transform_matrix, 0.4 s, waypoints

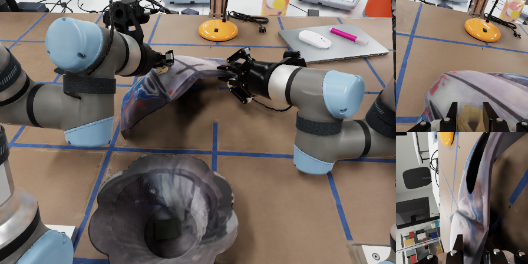R 506 -14 87, 67 66 -34, -33 -15 -93, 22. L 517 141 102, 77 -25 -58, -12 -96 26, 30. Camera -68 11 481, 68 5 -73, 6 -100 -1
right matrix: 0.664 -0.331 0.671 0.506 -0.739 -0.151 0.657 -0.014 -0.117 -0.931 -0.345 0.087; gripper: 0.022
left matrix: 0.622 -0.118 0.774 0.517 0.129 -0.959 -0.250 0.141 0.772 0.256 -0.582 0.102; gripper: 0.030

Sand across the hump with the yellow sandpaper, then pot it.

right matrix: 0.661 -0.337 0.671 0.506 -0.741 -0.152 0.654 -0.014 -0.118 -0.929 -0.350 0.087; gripper: 0.000
left matrix: 0.622 -0.119 0.774 0.509 0.133 -0.958 -0.254 0.151 0.772 0.261 -0.580 0.097; gripper: 0.001
